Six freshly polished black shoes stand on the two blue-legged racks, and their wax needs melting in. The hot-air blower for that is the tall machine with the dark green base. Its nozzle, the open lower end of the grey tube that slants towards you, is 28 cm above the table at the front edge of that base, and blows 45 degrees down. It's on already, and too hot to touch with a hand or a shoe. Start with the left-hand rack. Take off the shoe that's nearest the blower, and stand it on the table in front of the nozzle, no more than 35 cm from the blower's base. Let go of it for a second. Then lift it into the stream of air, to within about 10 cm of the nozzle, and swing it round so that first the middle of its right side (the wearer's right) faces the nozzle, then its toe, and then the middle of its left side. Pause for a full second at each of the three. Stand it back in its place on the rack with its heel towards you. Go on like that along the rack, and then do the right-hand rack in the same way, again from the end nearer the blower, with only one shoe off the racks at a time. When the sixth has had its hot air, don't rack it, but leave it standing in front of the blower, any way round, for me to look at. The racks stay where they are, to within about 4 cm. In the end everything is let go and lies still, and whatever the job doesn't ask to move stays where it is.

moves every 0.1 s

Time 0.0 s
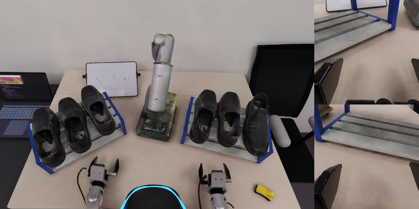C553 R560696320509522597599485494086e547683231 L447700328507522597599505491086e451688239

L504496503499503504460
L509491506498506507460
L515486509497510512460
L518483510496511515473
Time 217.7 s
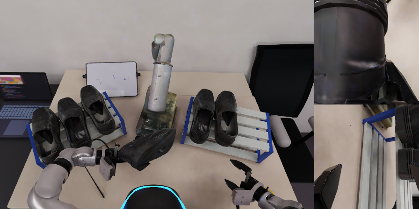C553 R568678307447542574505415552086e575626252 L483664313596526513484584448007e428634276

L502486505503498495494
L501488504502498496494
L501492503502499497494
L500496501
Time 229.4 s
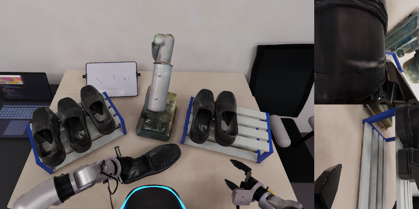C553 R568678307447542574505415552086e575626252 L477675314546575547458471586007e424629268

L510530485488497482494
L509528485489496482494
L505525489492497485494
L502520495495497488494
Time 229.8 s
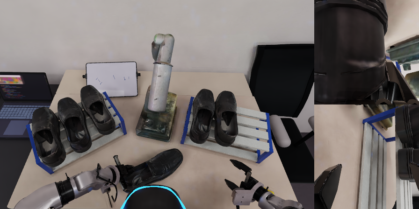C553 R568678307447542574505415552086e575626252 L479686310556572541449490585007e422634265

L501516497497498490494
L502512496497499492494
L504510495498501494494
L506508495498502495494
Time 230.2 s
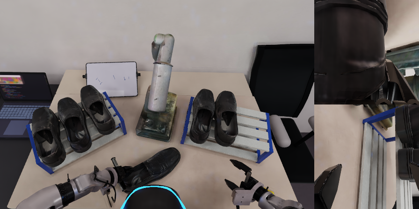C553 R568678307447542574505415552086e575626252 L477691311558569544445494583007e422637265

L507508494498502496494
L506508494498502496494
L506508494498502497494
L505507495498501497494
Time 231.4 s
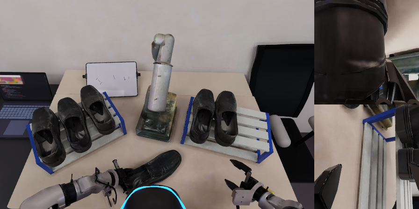C553 R568678307447542574505415552086e575626252 L478696310560568542446496584007e422639267

L503499497
L502499499
hold
hold
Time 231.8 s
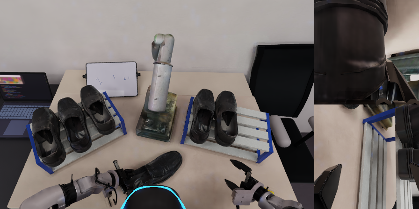C553 R568678307447542574505415552086e575626252 L478696309561568541446497584007e422639267

hold
L499494500501500500529
L499489500501500500529
L494482498500500502520
L490479495497500503500
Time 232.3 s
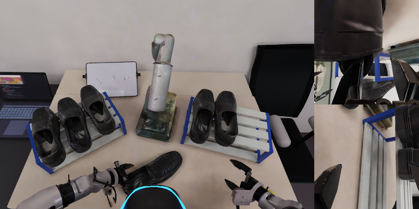C553 R568678307447542574505415552086e575626252 L479691310563565543447496584034e421637265

L485475492497499503500
L481475490497499502500
L478481489497499502500
L478486490497500502500
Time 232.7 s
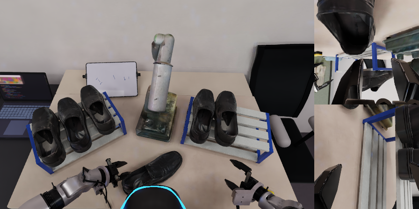C553 R568678307447542574505415552086e575626252 L474680309562565544446495584034e420631256

L485495493497500502500
L490501496497500502500
L495505498497499502500
L494505499498498502500
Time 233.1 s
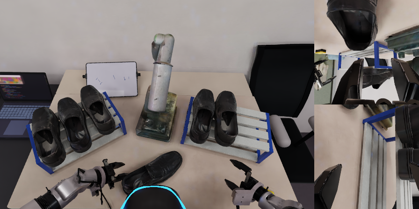C553 R568678307447542574505415552086e575626252 L472677306564565541448497585034e420630252

L494505500498498503500
L494505500498498503500
L495505500498499502500
L497503501
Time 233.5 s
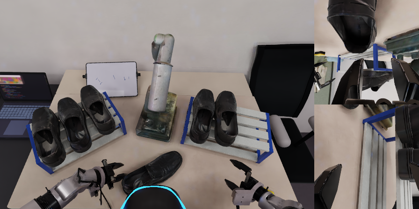C553 R568678307447542574505415552086e575626252 L471678306562567541447497585034e420630252

L498502501
hold
hold
hold
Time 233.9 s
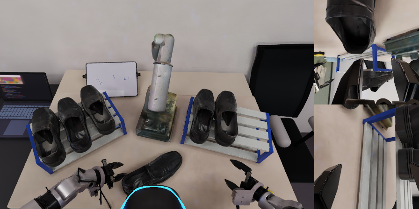C553 R568678307447542574505415552086e575626252 L470678307562567541447497584034e420630252

hold
hold
hold
hold
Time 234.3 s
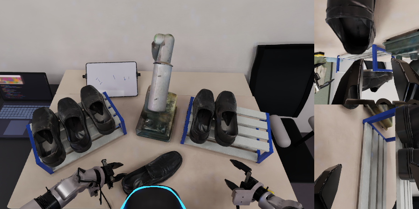C553 R568678307447542574505415552086e575626252 L470678307562567541446497584034e420630252

hold
hold
hold
hold
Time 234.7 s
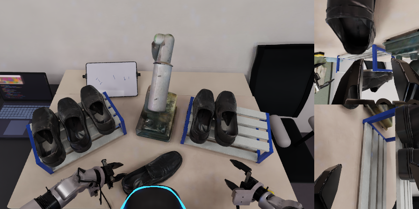C553 R568678307447542574505415552086e575626252 L470678307562567541446497584034e420630252

done
